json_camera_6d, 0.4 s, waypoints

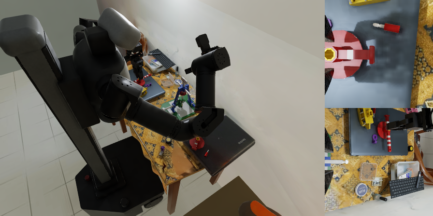R 147 -207 1033, -36 1 93, 86 -38 33, 24. L -174 -221 1381, 0 67 74, -60 -59 54, 37. Camera 959, 0 -67 -74
{"right": {"position": [0.147, -0.207, 1.033], "rotation": [-0.354, -0.926, -0.128, 0.864, -0.377, 0.334], "gripper": 0.024}, "left": {"position": [-0.174, -0.221, 1.381], "rotation": [-0.801, 0.443, -0.403, -0.599, -0.592, 0.539], "gripper": 0.037}}

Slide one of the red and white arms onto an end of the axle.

{"right": {"position": [0.147, -0.207, 1.034], "rotation": [-0.354, -0.927, -0.128, 0.864, -0.376, 0.335], "gripper": 0.025}, "left": {"position": [-0.173, -0.212, 1.390], "rotation": [-0.800, 0.443, -0.405, -0.600, -0.589, 0.541], "gripper": 0.036}}
